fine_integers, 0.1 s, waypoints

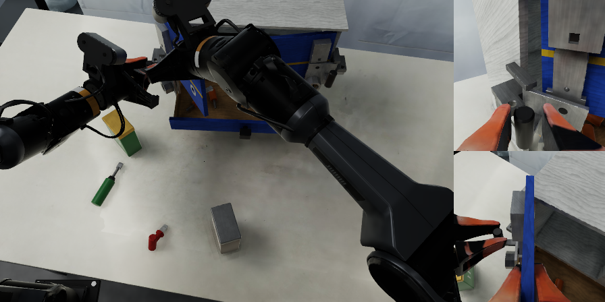R 400 119 288, 62 48 -63, 61 -79 -1, 8. L 437 212 200, 85 -42 -31, -45 -89 -1, 24. Camera 6 -3 704, 47 6 -88, 14 -99 1
39969,11919,28813,-24646,-8282,-11771,805,43670,21194,19964,22879,-5498,16581,2375

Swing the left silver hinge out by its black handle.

39614,11683,28073,-24977,-8125,-11502,0,43662,21099,20052,22884,-5587,16561,2266
